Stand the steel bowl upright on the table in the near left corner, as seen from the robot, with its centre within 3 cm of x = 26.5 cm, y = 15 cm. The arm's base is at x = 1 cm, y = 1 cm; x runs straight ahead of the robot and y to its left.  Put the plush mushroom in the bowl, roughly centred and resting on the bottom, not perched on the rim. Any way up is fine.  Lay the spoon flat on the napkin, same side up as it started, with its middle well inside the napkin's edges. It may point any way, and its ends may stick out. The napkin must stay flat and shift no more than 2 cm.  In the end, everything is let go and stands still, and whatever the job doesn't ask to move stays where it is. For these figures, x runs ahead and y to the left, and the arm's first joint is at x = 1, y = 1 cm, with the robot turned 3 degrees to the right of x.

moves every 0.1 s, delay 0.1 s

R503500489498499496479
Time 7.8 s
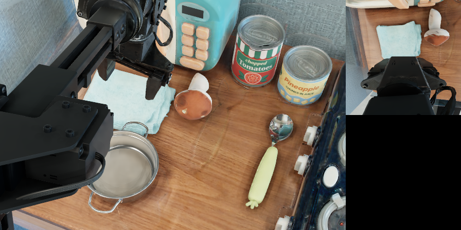C555 R485623353484598508410482540056

R502497479497498492479
R508497459496496490489
R513493447498494490500
R513500450500495494500
R513508459501498498500
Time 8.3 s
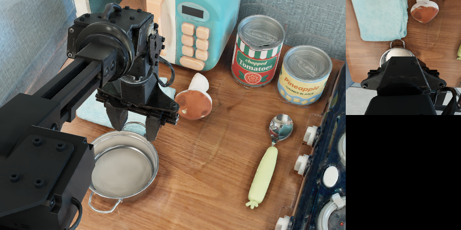C555 R488626336494600498406495534036

R507514476
R503517489501501500500
R500509498
R499502500
R499499501
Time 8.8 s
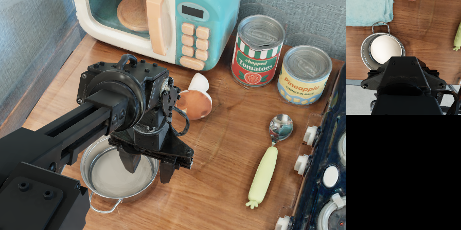C555 R491632327495600500406495534036

R498498501
R498498502
R498498502
R499499501
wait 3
R500508501
R501517502
R501519500
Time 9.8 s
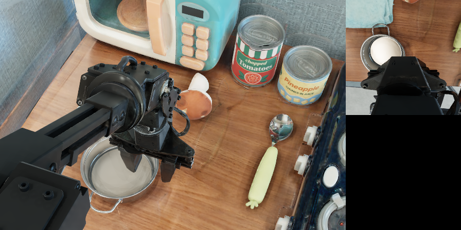C555 R492633328496600503406495534036

R500521498
R499517497
R499514497
R500510498498500501491
R500507499498500501491
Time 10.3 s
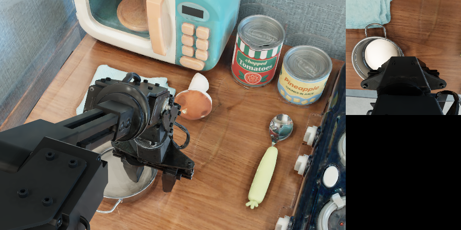C555 R492640328496600501406496534032

R501499500499500500479
R501493503501500500483
R500494502500500500479
R501497501500500500487
R500498500500500500491
